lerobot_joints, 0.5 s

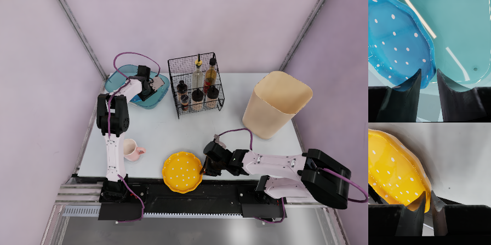R joints 60 74 28 -14 -1 71, 100 -53 26, 23 44 -87, -13 -87 -48, 7. L joints -8 134 106 -34 -8 45, 539 279 42, 50 7 -86, -67 -61 -43, 25. Camera -124 8 849, 51 3 -86, 1 -100 -3
{"right_j1.pos": 59.6, "right_j2.pos": 74.4, "right_j3.pos": 27.8, "right_j4.pos": -14.4, "right_j5.pos": -1.3, "right_j6.pos": 71.1, "right_grip.pos": 9, "left_j1.pos": -7.9, "left_j2.pos": 133.9, "left_j3.pos": 106.0, "left_j4.pos": -34.2, "left_j5.pos": -7.9, "left_j6.pos": 45.0, "left_grip.pos": 29}

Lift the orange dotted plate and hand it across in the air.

{"right_j1.pos": 58.8, "right_j2.pos": 67.5, "right_j3.pos": 40.4, "right_j4.pos": -33.3, "right_j5.pos": -1.8, "right_j6.pos": 69.9, "right_grip.pos": 0, "left_j1.pos": -8.1, "left_j2.pos": 132.4, "left_j3.pos": 105.9, "left_j4.pos": -35.2, "left_j5.pos": -8.2, "left_j6.pos": 45.0, "left_grip.pos": 31}
